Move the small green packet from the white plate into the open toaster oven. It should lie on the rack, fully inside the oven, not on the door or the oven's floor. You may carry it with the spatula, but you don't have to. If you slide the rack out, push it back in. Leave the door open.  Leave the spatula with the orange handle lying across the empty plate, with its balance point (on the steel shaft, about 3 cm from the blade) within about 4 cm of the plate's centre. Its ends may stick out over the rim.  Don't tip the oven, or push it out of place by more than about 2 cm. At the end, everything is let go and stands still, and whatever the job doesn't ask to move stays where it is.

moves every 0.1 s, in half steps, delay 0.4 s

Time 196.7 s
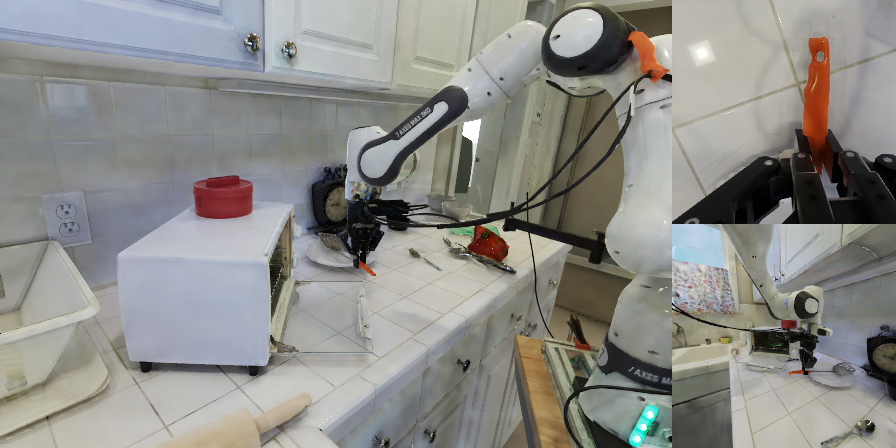C517 R520597472503600493410500457015e604473417

hold
hold
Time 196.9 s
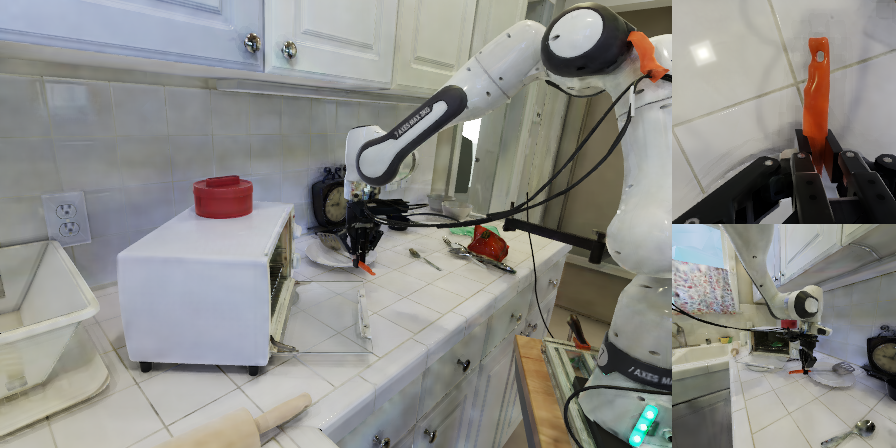C517 R520597472503600493410500456015e604473417

hold
hold
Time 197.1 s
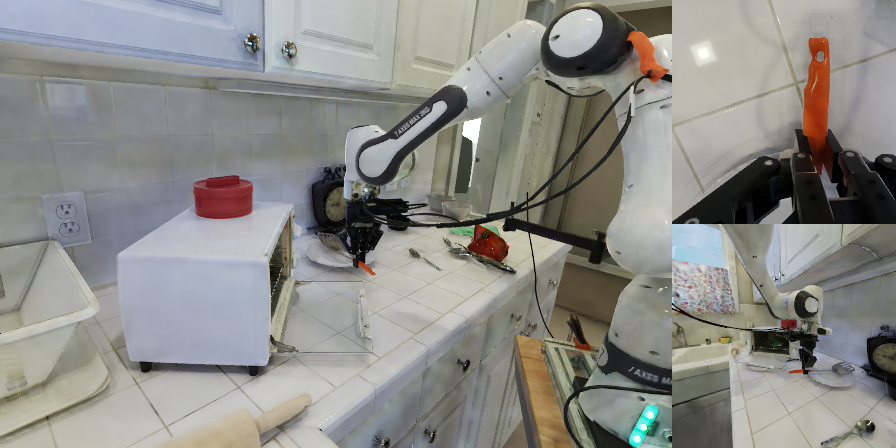C517 R520597472503600493410500457015e604473417

R500498498500500500522
R500498498500500500522
R500498498500500500521
R500498498500500500513
hold
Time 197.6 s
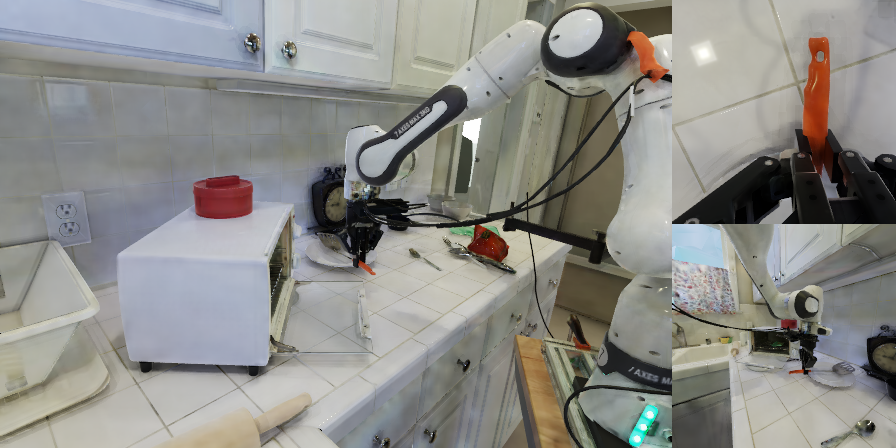C517 R520597472503600493410500457015e604473417

hold
hold
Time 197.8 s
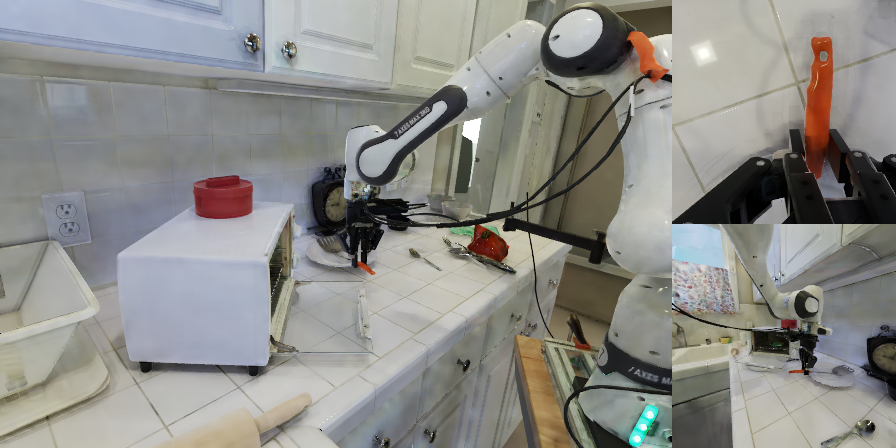C517 R520597472503600493410500457032e604473417

hold
hold
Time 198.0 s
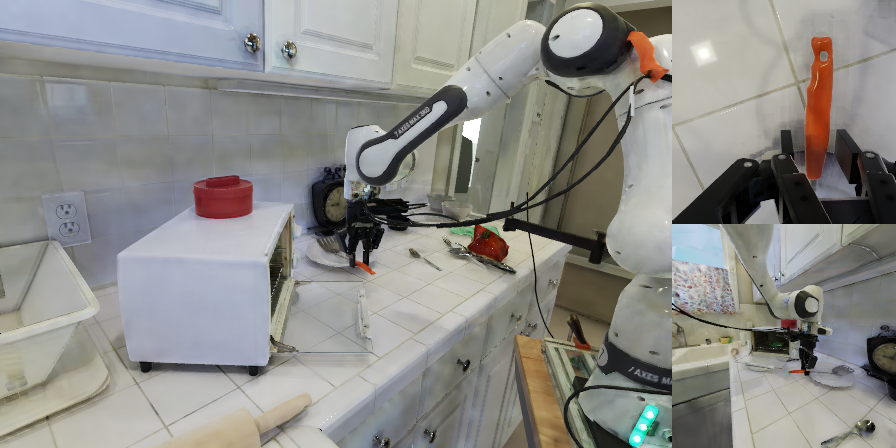C517 R520597472503600493410500457036e604473417

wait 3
R503474497498500500510
R503450497498500500510
R517418482500500500531
R531398467500500502524
R545408454500500502539
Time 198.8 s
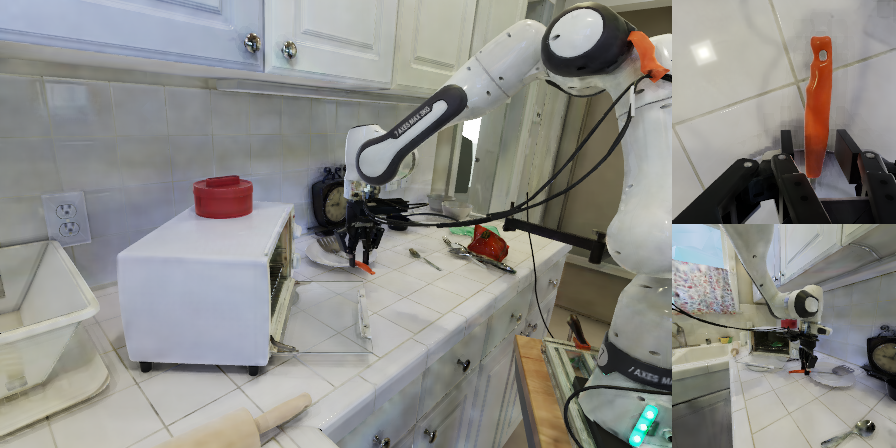C517 R520597472504600493410500457039e604472416

R559428447500500500529
R554462460502500500520
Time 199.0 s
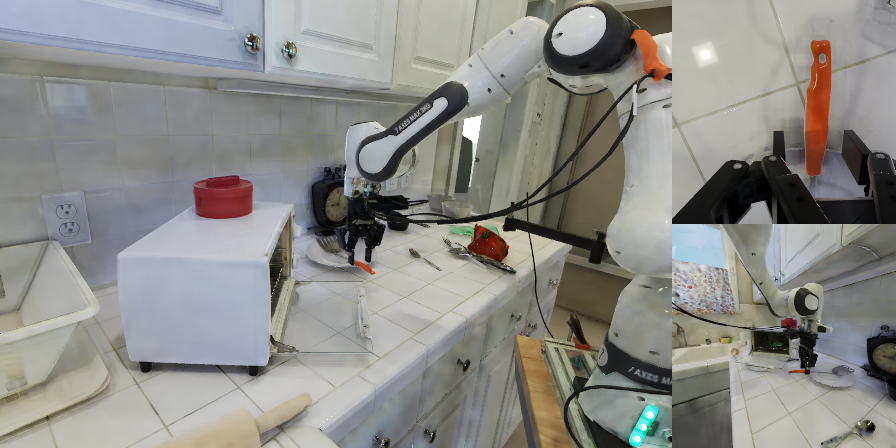C517 R520592472504600493410500457049e605471414

R539486475502500500511
R526502488
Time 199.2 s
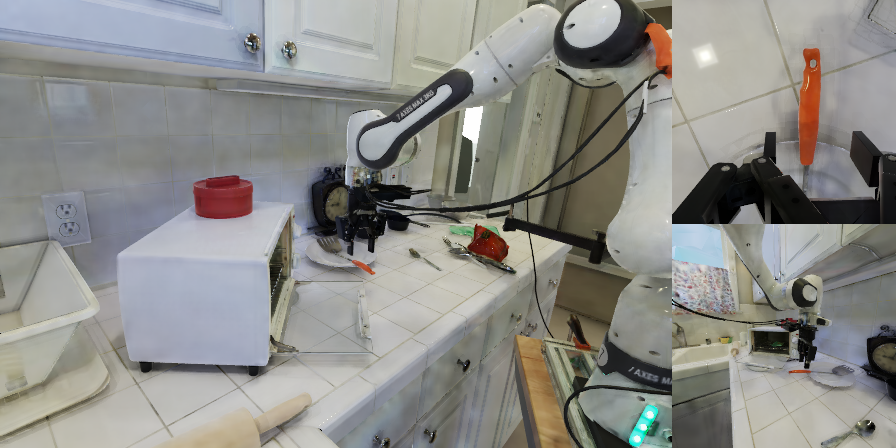C517 R521584469503600492410499456067e607467409

R513508497
R506510501
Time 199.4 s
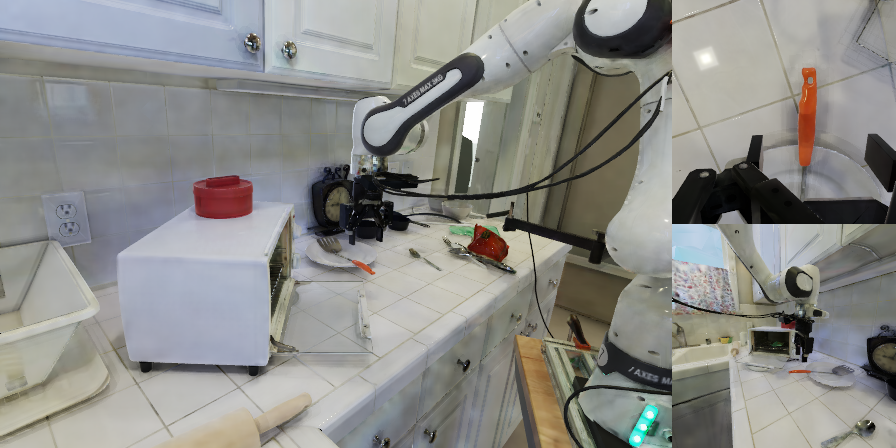C517 R525579466503600493410500456085e609464403

R503508505
R500504506
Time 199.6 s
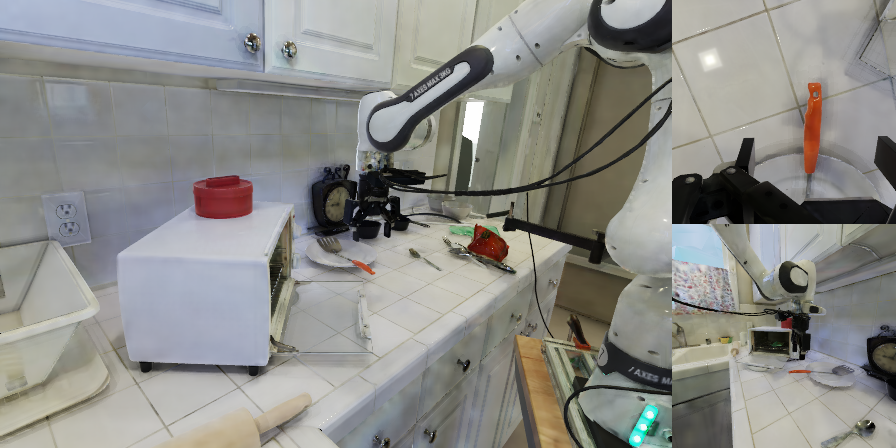C517 R527578464504600494410501456087e610463400

R497502505
R495502503
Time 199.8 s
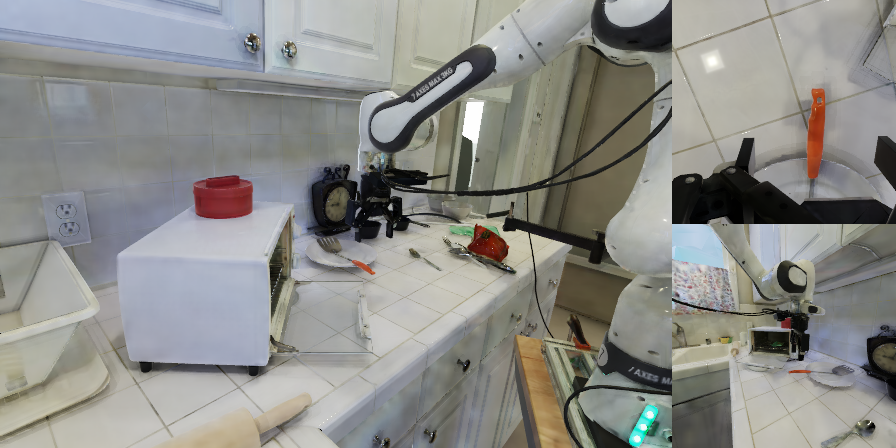C517 R528579464505600493410501456087e611463400

R496500501
hold
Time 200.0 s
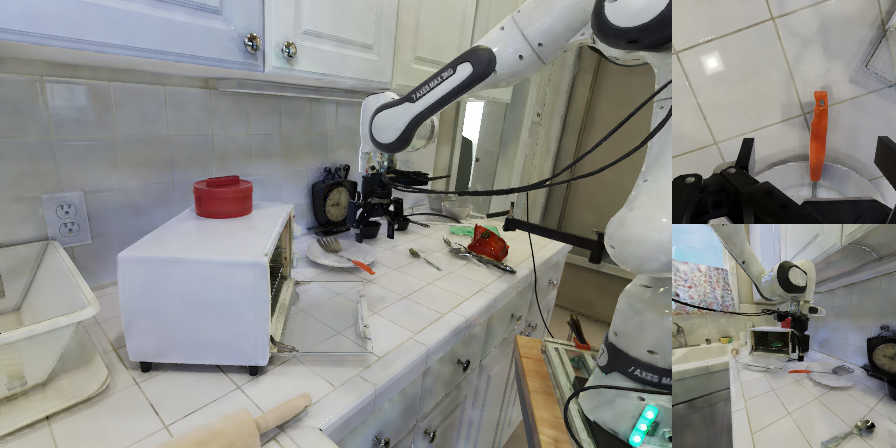C517 R529579464504600493410500456087e611463400

hold
hold
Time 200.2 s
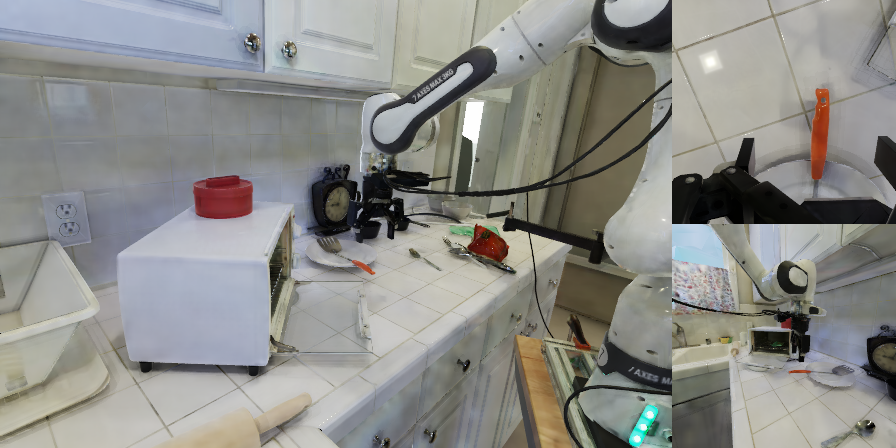C517 R528579464503600493410500456087e611463400

hold
hold
